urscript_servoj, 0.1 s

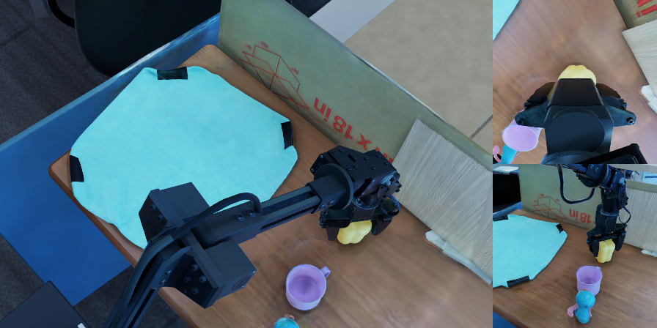R joints -8 31 -3 0 63 -63, 385 -50 41, -2 0 -100, 83 -56 -1, 50. Camera 53 -199 830, 33 35 -88, 74 -68 0
servoj([-0.1320, 0.5330, -0.0580, 0.0015, 1.1078, -1.1060])
rq_move(7)

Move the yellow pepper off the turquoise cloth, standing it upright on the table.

servoj([-0.1302, 0.4551, -0.0829, 0.0014, 1.1790, -1.1037])
rq_move(0)
